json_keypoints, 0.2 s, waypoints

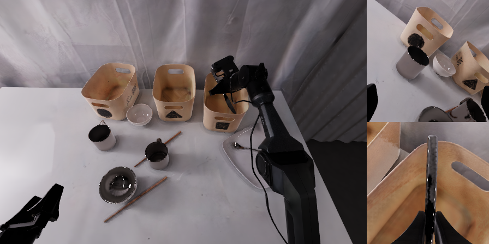R 636 -194 161, 64 20 -74, 45 -88 15, 10. L 189 292 193, 98 0 -21, 13 -80 59, 100. Camera 86 -47 638, 61 1 -80, 2 -100 0
{"right": {"points": [558.8, -218.0, 250.5, 629.1, -181.4, 159.2, 642.3, -207.6, 163.7]}, "left": {"points": [71.6, 291.9, 217.6, 196.6, 244.3, 228.0, 181.5, 339.9, 157.5]}}

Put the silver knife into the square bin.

{"right": {"points": [571.0, -218.8, 166.0, 631.1, -187.6, 66.4, 640.3, -205.3, 68.4]}, "left": {"points": [71.6, 291.9, 217.7, 196.6, 244.2, 228.2, 181.5, 339.9, 157.6]}}
